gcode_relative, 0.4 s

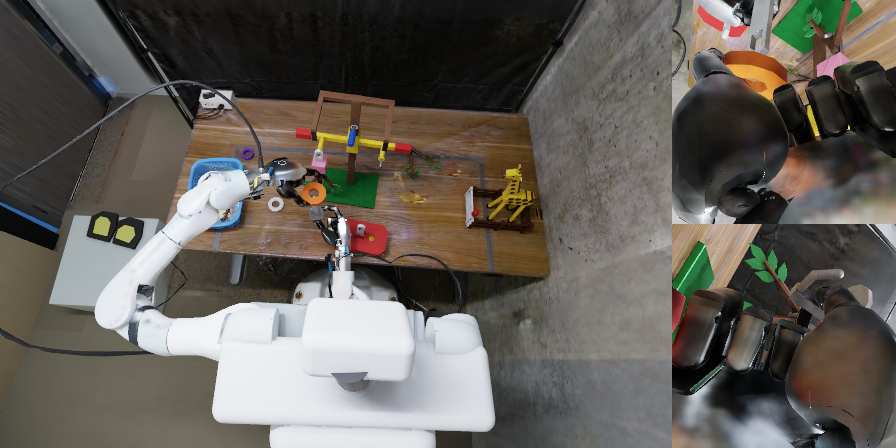R 425 118 150, 58 81 9, -81 58 1, 11, tips -24 -151 235, -24 -169 236, -7 -144 142, 13 -145 137, 32 -150 128. L 409 134 324, -16 -44 -88, 94 -34 0, 68, tips -41 131 234, -43 214 235, -12 152 144, 5 158 133, 24 163 123. Camera -47 28 1254, 36 2 -93, 6 -100 0

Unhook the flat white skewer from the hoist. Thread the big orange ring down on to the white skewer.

T1 G91 G1 X0.0 Y0.0 Z0.0 A0.0 B0.0 C0.0 S0.0
T2 G91 G1 X0.3 Y1.0 Z-13.5 A0.4 B-1.5 C0.1 S24.6
